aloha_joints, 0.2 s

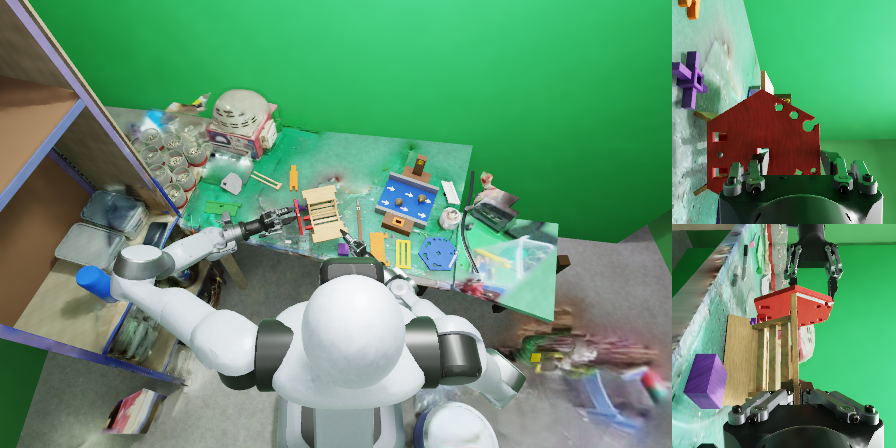R joints -67 56 -7 103 -67 -1 11, 467 -12 95, 79 61 0, 0 0 100, 6. L joints -10 -35 92 -71 -141 30 60, 522 148 133, 36 -93 0, 0 0 100, 58. Camera -128 30 1247, 48 -2 -88, -2 -100 1
[-0.170, -0.608, 1.605, -1.234, -2.459, 0.527, 1.054, 0.64, -1.178, 0.976, -0.126, 1.797, -1.168, -0.025, 0.184, 0.07]

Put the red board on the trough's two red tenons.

[-0.194, -0.634, 1.658, -1.234, -2.489, 0.502, 1.064, 0.49, -1.178, 0.976, -0.126, 1.797, -1.168, -0.025, 0.184, 0.00]
